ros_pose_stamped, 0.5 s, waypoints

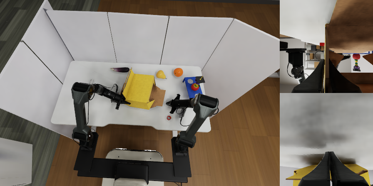R 294 -239 28, 26 62 -74, -92 39 0, 0. L 269 58 70, -19 -88 -44, 98 -21 0, 2. Camera -153 -38 1067, 46 2 -89, 5 -100 1
right_pose: {position: {x: 0.2943, y: -0.2395, z: 0.0282}, orientation: {x: -0.516, y: 0.778, z: 0.197, w: 0.300}}
right_gripper: {position: 0.0000}
left_pose: {position: {x: 0.2691, y: 0.0583, z: 0.0701}, orientation: {x: 0.660, y: 0.533, z: -0.413, w: 0.331}}
left_gripper: {position: 0.0024}

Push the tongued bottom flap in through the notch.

right_pose: {position: {x: 0.2927, y: -0.2141, z: 0.0282}, orientation: {x: -0.519, y: 0.777, z: 0.197, w: 0.298}}
left_pose: {position: {x: 0.2692, y: 0.0583, z: 0.0701}, orientation: {x: 0.659, y: 0.533, z: -0.413, w: 0.332}}
left_gripper: {position: 0.0000}
